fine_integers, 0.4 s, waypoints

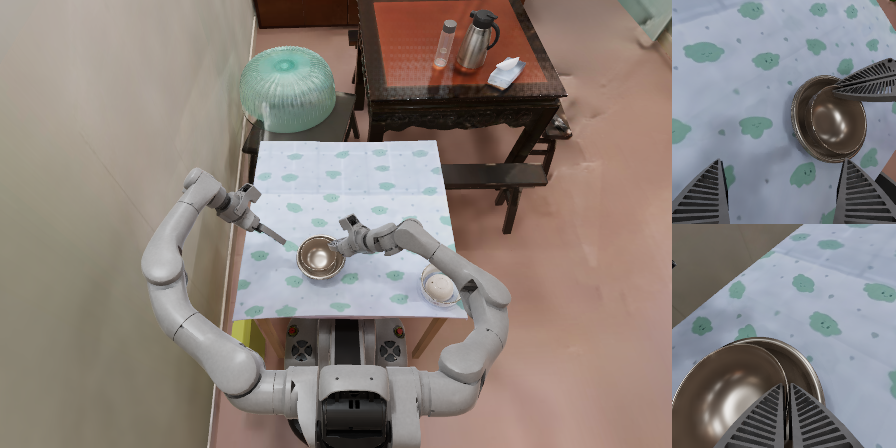R 565 58 86, 35 52 -78, 65 -73 -20, 4. L 554 266 169, 2 -47 -88, -57 -73 37, 119. Camera -130 21 1375, 52 1 -85, 1 -100 -1
56491,5834,8564,-24874,-8541,-7394,433,55411,26591,16909,25565,-7891,2220,11917

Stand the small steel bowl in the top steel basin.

56193,5708,6844,-24906,-8451,-7289,0,55439,26596,16927,25570,-7882,2224,12000
